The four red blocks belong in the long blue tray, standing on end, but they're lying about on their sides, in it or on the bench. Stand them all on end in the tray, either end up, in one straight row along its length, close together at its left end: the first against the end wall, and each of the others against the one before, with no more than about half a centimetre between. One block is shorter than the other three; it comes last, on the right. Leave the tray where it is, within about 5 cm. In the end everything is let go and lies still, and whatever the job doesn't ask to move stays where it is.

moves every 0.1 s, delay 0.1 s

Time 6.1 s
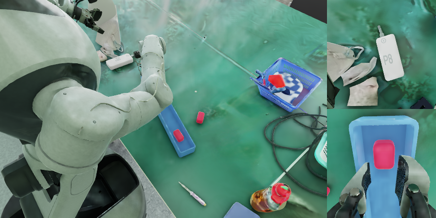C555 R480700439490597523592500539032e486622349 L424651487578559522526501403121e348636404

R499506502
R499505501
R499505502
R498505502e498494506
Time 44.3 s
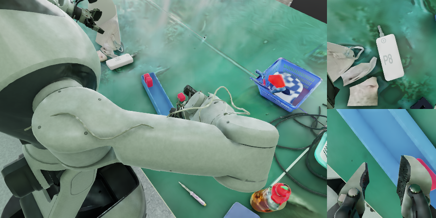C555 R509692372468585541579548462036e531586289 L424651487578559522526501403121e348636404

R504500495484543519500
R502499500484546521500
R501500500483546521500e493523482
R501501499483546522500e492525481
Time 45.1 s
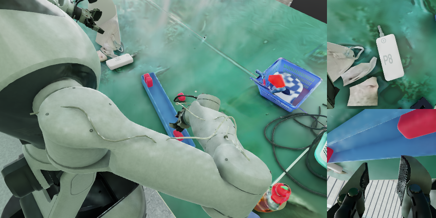C555 R510692369471588538466528410036e527596278 L424651487578559522526501403121e348636404

R508504485493516503500
R507504487493517502500
R507504489493517502500
R505504491494517502500
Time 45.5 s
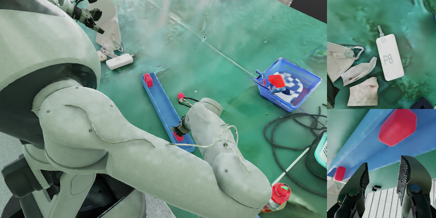C555 R512694364476590535444517419036e526596274 L424651487578559522526501403121e348636404

R507504491494517502500
R505504490494517503500
R506505491494517502500
R504503494496510501500
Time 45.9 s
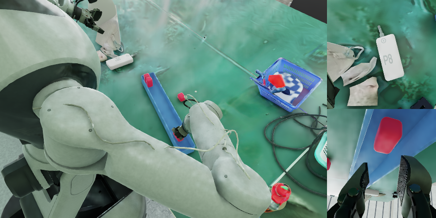C555 R514695361481593533425507435036e525597272 L424651487578559522526501403121e348636404

R503503496497509501500
R505504495496512501500
R503504494496511501500
R503504495497511501500
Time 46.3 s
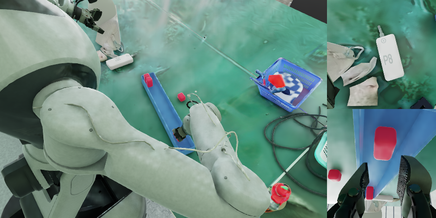C555 R515697359484594530416503446036e525597272 L424651487578559522526501403121e348636404

R503505495496512501500
R504506495496511501500
R502503498498506500500e497506497
R502501499e497505497
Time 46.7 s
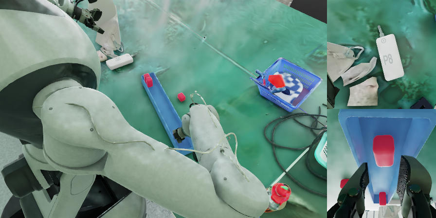C555 R516698358486595528409500458036e524598271 L424651487578559522526501403121e348636404

hold
R502501498
R502500498
R502500498
R502500499
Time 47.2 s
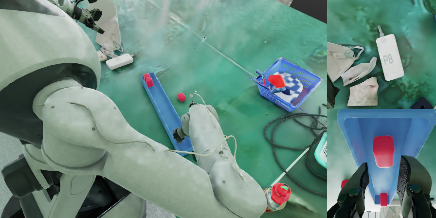C555 R516698358486595528409500458036e524599271 L424651487578559522526501403121e348636404

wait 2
R501503500500500500495
R501506499500500500495
R499506499
R498506500
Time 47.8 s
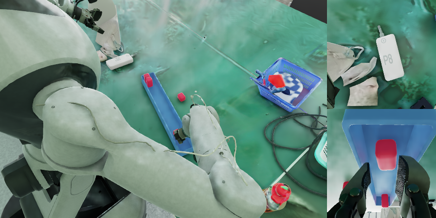C555 R516700357487595528409500458032e524599271 L424651487578559522526501403121e348636404

R498507501500499501500
R498506500
R497507500
R497507501
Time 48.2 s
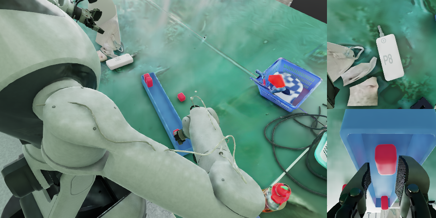C555 R517702357487595528409500458031e524600272 L424651487578559522526501403121e348636404

R497506501
R498506501
R498508501
R498507501
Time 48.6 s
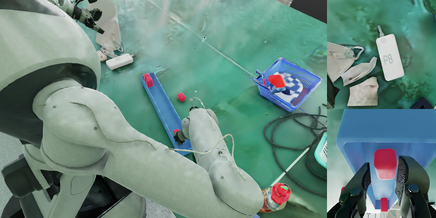C555 R516704358486595528409500458031e524601273 L424651487578559522526501403121e348636404

R498504501
R499501501
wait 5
R499500500501499500495
R499500500501499500495
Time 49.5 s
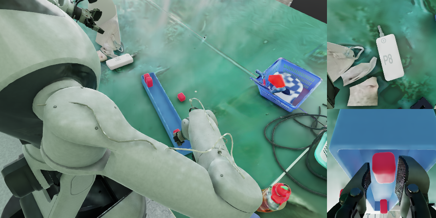C555 R516705358486595529410500457030e524602273 L424651487578559522526501403121e348636404

R499501499500500500495
R499501499500500500495
R499500499500500500495
R499500499500500500495
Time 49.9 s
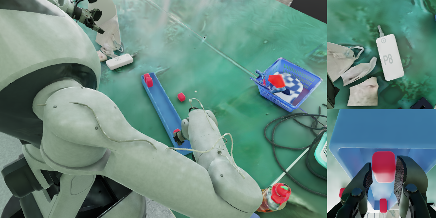C555 R516705358486595529410500457027e524602273 L424651487578559522526501403121e348636404

R500500499500500500508
R500487499
R500475499
R498468511504493497500
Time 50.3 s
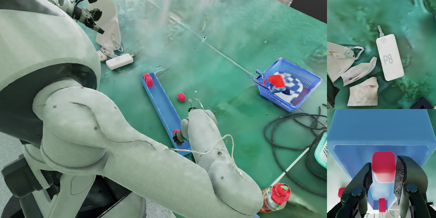C555 R515701357485595528410499457028e524600272 L424651487578559522526501403121e348636404

R496469519507487494500
R491474525509485494500
R489478528509486494500
R487482531508485494500
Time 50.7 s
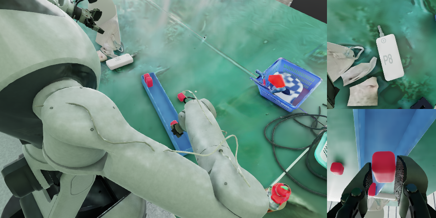C555 R512691365488593535420512441028e524598272 L424651487578559522526501403121e348636404

R485483533508484494500
R485485534508485494500
R484487534508485494500e502509516
R483488534508485494500e502511517
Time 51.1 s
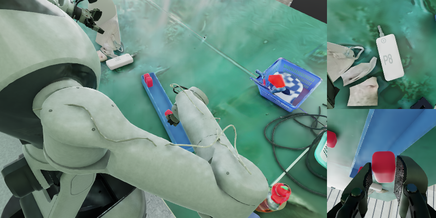C555 R507686377488590542437526427028e526599278 L424651487578559522526501403121e348636404

R482491533508485495500
R490495520508470486500
R497497508508456477500
R500498502507454475500
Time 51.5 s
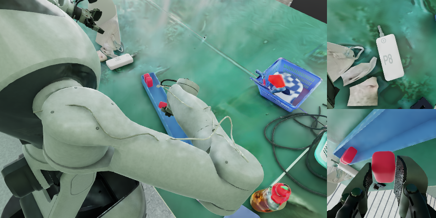C555 R502684385487587547480544412028e527599284 L424651487578559522526501403121e348636404

R500498502508454475500
R501499501507453474500
R501499500507453474500
R500497502507453474500e504483511
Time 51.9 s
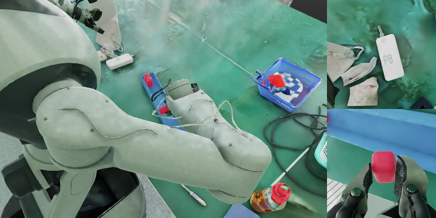C555 R503685385487587548557546432028e530593288 L424651487578559522526501403121e348636404

R500498501507452474500e503486510
R492496514507467483500
R489495525506482491500
R485495533507485493500
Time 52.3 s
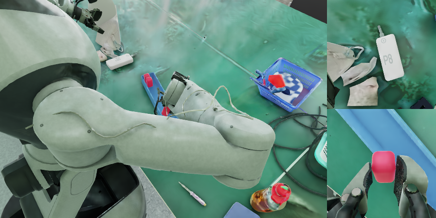C555 R501684389486585550591531473028e531589295 L424651487578559522526501403121e348636404

R485497533508485493500
R484498533508485493500
R485500532507485493500
R484502531507485493500e495511524
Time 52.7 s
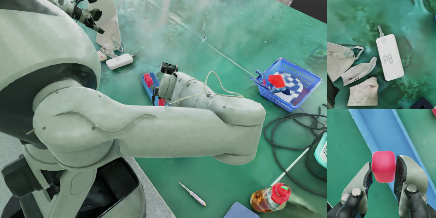C555 R495683402483581556597522497028e530590305 L424651487578559522526501403121e348636404

R485503530508486493500e494513522
R485504527508486495500
R487504525508486494500
R490506521508486493500
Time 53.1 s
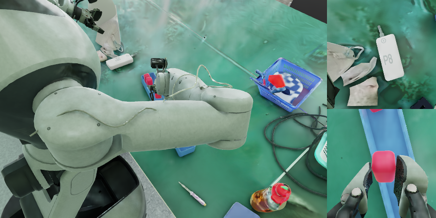C555 R490685413479576561597512519028e528593314 L424651487578559522526501403121e348636404

R490506518508486494500
R493506515509486495500
R493506513509486495500
R495507511510487495500
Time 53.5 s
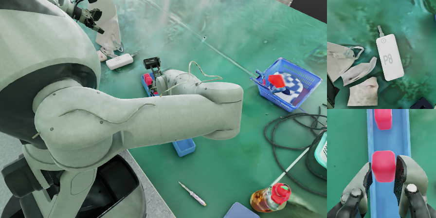C555 R487687419471569566592500540028e526595319 L424651487578559522526501403121e348636404

R495506511511487497500e495514503
R496506508512489499500e495517500
R497505508513491501500
R497507507513495505500
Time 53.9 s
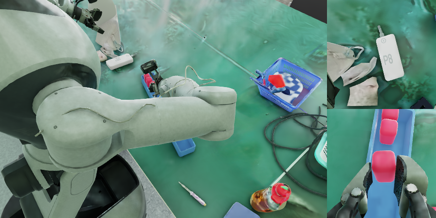C555 R485689423460557572583489555028e524601320 L424651487578559522526501403121e348636404

R497507507513499508500
R498506503507500505500
R498505504504504506500
R498502507506506509500
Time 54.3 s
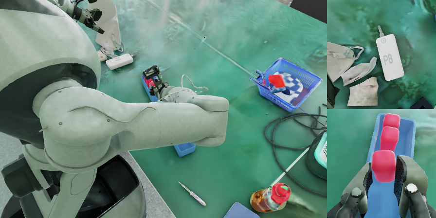C555 R484691425456543579585490552028e522608320 L424651487578559522526501403121e348636404

R497504505505505508500
R498505505503507508500
R498503506502508509500
R498504504501508508500
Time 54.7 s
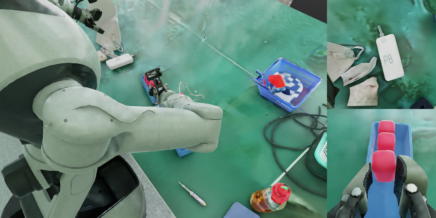C555 R484693426460534585590499543028e519614318 L424651487578559522526501403121e348636404

R499501504501505504500
R499499503e497506497
R501498503
R502499501
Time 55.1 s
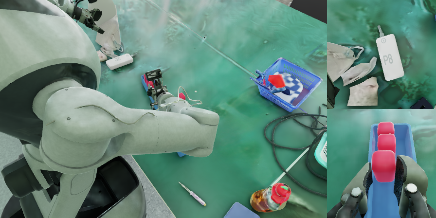C555 R483694427462532587592502540028e518617318 L424651487578559522526501403121e348636404

R502499501
R501499501
R501499501
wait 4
R500502502
R500504504
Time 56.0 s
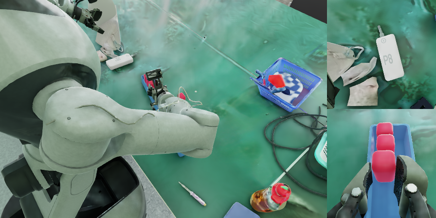C555 R484694427463532587592501539028e517617318 L424651487578559522526501403121e348636404

R498504504
R496504504
R497505504499499500500
R496504504
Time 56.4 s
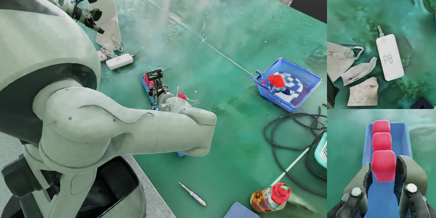C555 R484696429462533587592501539028e516618319 L424651487578559522526501403121e348636404

R496504504
R496505503
R496504503
R495503504
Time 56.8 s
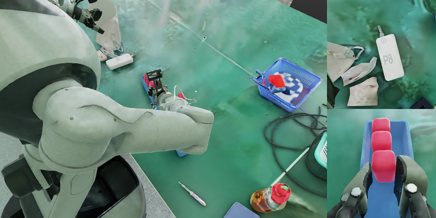C555 R484698430462533586592501540028e515619321 L424651487578559522526501403121e348636404

R495502506
R495501505
R496500503
R497500501
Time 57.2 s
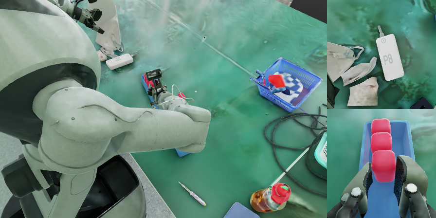C555 R483698431462533586592501540028e514620322 L424651487578559522526501403121e348636404

R497500501
R497499501
R497499501
R498499501
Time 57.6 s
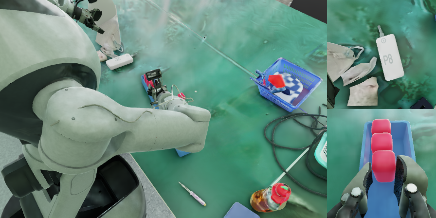C555 R483698432462533586592501540028e513620322 L424651487578559522526501403121e348636404

hold
hold
hold
R499500500500500500514
R500500500500500500509
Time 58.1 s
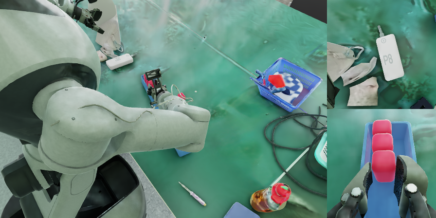C555 R482698432462533586592502540032e513620322 L424651487578559522526501403121e348636404

hold
hold
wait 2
R502489495
R504477490
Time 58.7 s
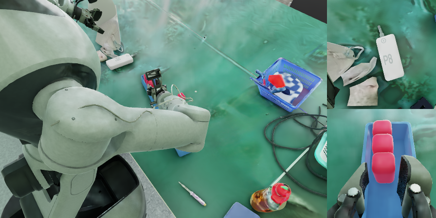C555 R481697431461533586592502540037e515619321 L424651487578559522526501403121e348636404

R516479486
R525486485499500499500
R528494484498500498500
R528497485498499498500
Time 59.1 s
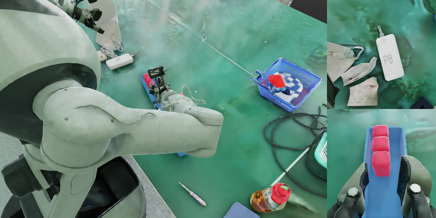C555 R488690426461534586591502541037e520614315 L424651487578559522526501403121e348636404

R527500484
R529500485498500498500e506497484
R530502485498500498500e505498484
R531502486499501499500
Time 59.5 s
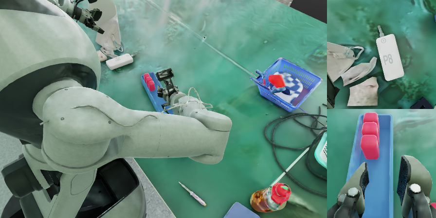C555 R498689420460536584590502543037e523611311 L424651487578559522526501403121e348636404

R530504486498500498500
R530504486
R529504487499500498500
R527506487498500498500
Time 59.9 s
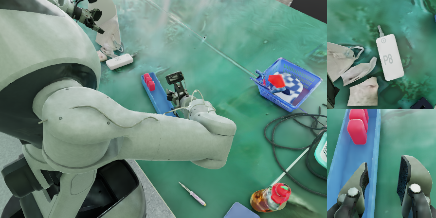C555 R508691415459538583590501543037e524610308 L424651487578559522526501403121e348636404

R524506489
R522505491498499498500
R519506492
R517505494e498504499
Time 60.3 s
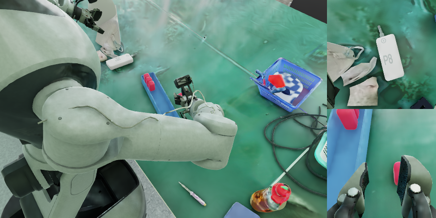C555 R516692411459540582590501544037e524610308 L424651487578559522526501403121e348636404

R512506495498499498500
R511506496
R511505497
R509505497499499499500
